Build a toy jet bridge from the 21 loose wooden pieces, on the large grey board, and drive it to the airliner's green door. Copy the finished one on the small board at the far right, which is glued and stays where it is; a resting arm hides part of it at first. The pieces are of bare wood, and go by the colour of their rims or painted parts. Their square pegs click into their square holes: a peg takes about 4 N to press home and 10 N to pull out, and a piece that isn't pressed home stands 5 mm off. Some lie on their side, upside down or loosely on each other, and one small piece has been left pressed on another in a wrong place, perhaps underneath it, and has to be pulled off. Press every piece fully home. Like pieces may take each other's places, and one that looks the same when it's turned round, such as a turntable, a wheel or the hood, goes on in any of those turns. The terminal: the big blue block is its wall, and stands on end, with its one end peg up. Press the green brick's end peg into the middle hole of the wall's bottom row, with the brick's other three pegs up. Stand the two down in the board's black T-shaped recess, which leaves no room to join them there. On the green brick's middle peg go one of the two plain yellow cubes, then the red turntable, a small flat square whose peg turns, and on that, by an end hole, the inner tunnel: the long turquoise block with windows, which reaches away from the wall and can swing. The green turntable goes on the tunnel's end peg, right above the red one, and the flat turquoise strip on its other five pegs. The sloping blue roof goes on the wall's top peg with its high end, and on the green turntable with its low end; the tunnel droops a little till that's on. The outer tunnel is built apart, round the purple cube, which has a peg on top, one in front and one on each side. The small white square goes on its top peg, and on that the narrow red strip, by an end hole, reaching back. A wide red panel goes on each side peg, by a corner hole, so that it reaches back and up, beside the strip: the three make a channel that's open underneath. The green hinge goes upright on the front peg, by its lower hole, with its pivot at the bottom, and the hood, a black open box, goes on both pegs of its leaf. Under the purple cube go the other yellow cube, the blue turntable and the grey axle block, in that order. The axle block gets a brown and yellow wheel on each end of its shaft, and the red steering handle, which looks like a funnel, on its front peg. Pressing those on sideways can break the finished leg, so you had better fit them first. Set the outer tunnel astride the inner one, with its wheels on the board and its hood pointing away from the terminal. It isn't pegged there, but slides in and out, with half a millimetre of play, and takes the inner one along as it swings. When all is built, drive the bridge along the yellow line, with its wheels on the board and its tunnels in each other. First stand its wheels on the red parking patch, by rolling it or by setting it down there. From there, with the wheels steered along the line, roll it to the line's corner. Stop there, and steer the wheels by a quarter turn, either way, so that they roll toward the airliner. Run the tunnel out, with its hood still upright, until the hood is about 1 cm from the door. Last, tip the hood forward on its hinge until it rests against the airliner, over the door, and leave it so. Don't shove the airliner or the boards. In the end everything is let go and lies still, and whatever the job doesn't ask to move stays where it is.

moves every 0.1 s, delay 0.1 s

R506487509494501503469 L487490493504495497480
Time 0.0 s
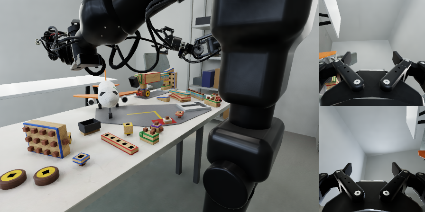C517 R483479528404475514527406520088e603478488 L414484455474484595500401483088e474482350

R511474518488502506469 L473480487508491494480
R514472521487503506478 L469479483509489493487
R512479518487503505495 L470482482508489493500
R510486514490502504500 L477486485506492494500
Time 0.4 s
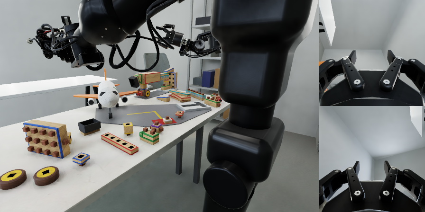C517 R488468536407471523536415537058e607477489 L401476448457476587493405471069e474482349

R509491514489502503500 L476489484506492494500
R510494516486503503500 L473489481507490493500
R508495512489503502500 L477492483505491493500
R508499511489503501500 L479494483505492493500
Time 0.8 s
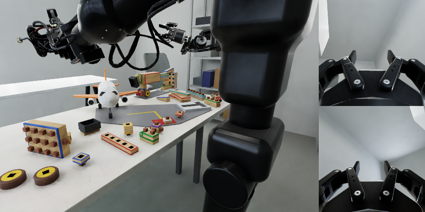C517 R491466542409472531541422548058e609476489 L392472442446474580489408463069e474482349

R509501514487503501500 L475494478506490492500
R508502511490503501500 L479497482505492493500
R508505510489503500500 L480499482505492492500
R509510512485504499500 L476501477506490490500
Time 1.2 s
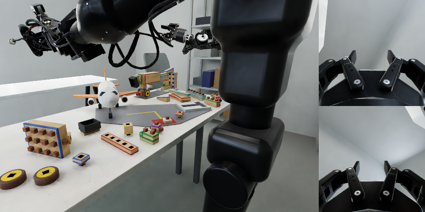C517 R494468546411477539544432559058e612476489 L383471433433475570484413454069e474482348

R507507509489503499500 L483500482504493493500
R507510507490503499500 L483503481504493493500
R510517510487505499500 L478506475505490490500
R508514507490504499500 L484506481503492492500
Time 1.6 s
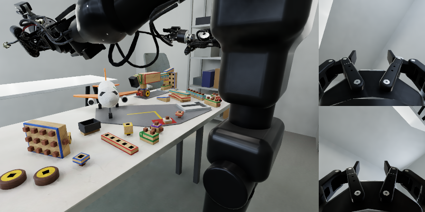C517 R498475551414487549547445569058e615476489 L374474423421481558479419446069e474483347

R509515505489504498500 L486507482503493492500
R512521507486505497500 L482511476505491489500
R509516505490503497500 L487508481504493492500
R511518504490504497500 L489510481503493491500
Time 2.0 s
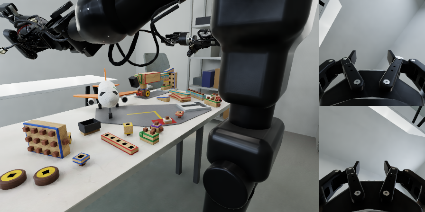C517 R502482553416498554549453574058e617476488 L368477416414488550476424440069e474483346

R514524504487506496500 L486516476504491488500
R511520503491504497500 L490511481503494492500
R512519501491504497500 L493513482502494491500
R517526502487506496500 L491519476503491488500
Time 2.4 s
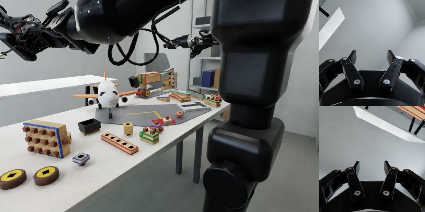C517 R507491554420510559552463577058e620477487 L364483407408499540472430434069e474484346

R513520501491504497500 L493513482503494491500
R513520499491504496500 L496514484502495491500
R517526498488506495500 L496520480502493489500
R515521498491505496500 L497517482502494491500
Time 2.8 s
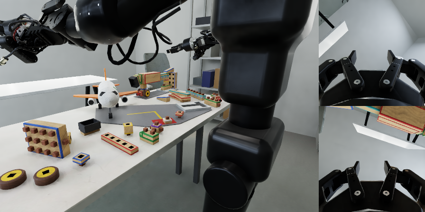C517 R513502554426525562556473578058e622477487 L362491399406512531469437429069e475484345

R516521497491504496500 L499517484503494490500
R519526495489505495500 L500521482503493488500
R518523496491505495500 L501518484502494490500
R518522494491505496500 L503518485502495490500
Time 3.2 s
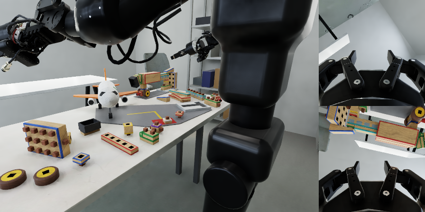C517 R520512552432538562560480578058e625477485 L362499392406525522467444424069e475485344

R520524492489506495500 L505521484502494489500
R519523492490505495500 L505519485502495490500
R519521491491505495500 L506519486502495490500
R522524489490506494500 L509522486502494488500
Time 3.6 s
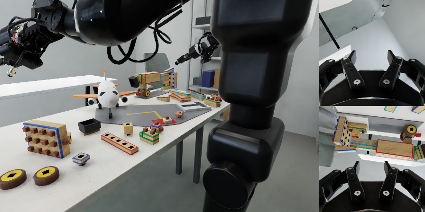C517 R529524547441554560565488575058e628478484 L365509384410541515465452420069e475485344

R519522488491505495500 L508520487502495489500
R520521487491505495500 L510519490503496490500
R522523485490506495500 L513521488503495488500
R521521485491505495500e506491501 L513520489502495489500
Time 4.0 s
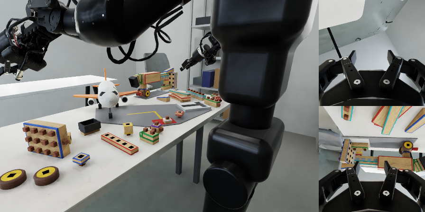C517 R537533542449565557570492571058e630478483 L370518381417554512463462415069e475484342

R520521483491505495500e506487503 L511515484500495490500
R523520483491506493500 L513514486501495489500
R521519482491505494500 L512513487500496490500
R520519480491505495500 L513511488501496491500
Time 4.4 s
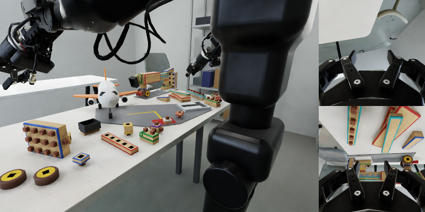C517 R546542534459576550575496566058e631472485 L377526376426567508463469412069e472477336

R522519478491506494500e494446520 L516513490502496490500
R524516481492505493500e488445520 L517513490501496489500
R526513482492506493500e486454514 L517512491501497489500
R524512481493506493500 L517510492502497490500
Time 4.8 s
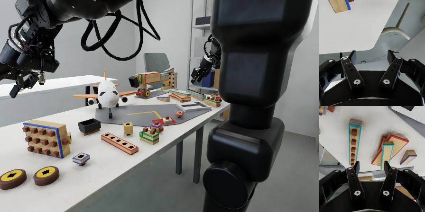C517 R556551523469586541580500560058e629460489 L385533373438578506463478409069e470472333

R518512478493505494500 L519511493502496490500
R510507486495503497500 L511506496501498494500
R510506486495503497500 L511504497501499494500
R514510478493505496500 L518508497503497491500
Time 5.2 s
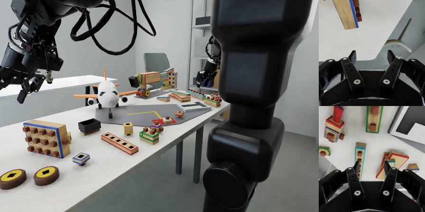C517 R563556514478592533585501553058e625452491 L394538371450586507465487407069e469467331

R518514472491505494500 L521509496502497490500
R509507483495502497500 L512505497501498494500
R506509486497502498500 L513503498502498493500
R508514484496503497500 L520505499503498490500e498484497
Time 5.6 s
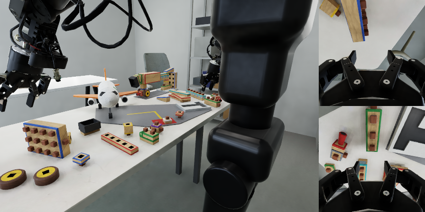C517 R568561506485595527587500549058e622451492 L402541371461592508467495406069e468463330

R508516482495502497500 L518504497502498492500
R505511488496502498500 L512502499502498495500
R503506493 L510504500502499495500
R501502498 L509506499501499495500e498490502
